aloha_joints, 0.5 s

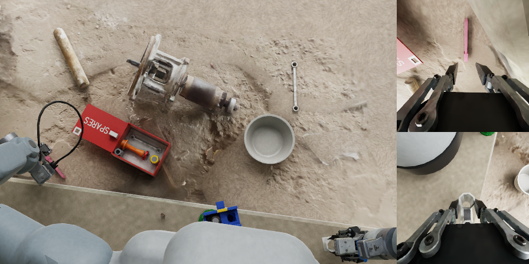R joints -82 6 -14 104 -8 9 -30, 108 -337 218, -10 37 -93, 96 26 1, 34. L joints 26 -26 76 -63 36 -4 15, 261 579 83, 13 15 -98, -74 67 0, 42. Camera 100 44 1551, 21 3 -98, 14 -99 0
[0.459, -0.446, 1.331, -1.099, 0.624, -0.074, 0.260, 0.41, -1.427, 0.103, -0.252, 1.815, -0.138, 0.155, -0.520, 0.33]

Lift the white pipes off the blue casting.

[0.461, -0.451, 1.331, -1.092, 0.623, -0.074, 0.258, 0.42, -1.444, 0.110, -0.269, 1.763, -0.161, 0.176, -0.490, 0.00]
